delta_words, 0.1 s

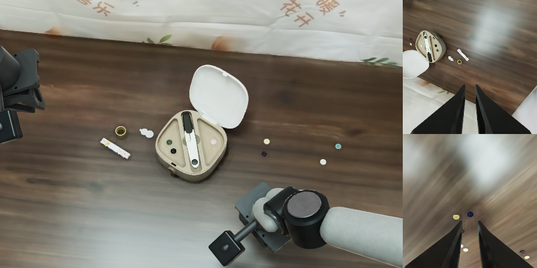R 109 1084 316, 0 100 1, -61 0 79, 23. L -259 887 462, 29 96 -3, -95 28 -16, 14. Camera 1118, 0 91 42, 100 0 0

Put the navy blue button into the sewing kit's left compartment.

R left 1 down 1 near 1 tipaway 0 open 1 L right 0 open 1
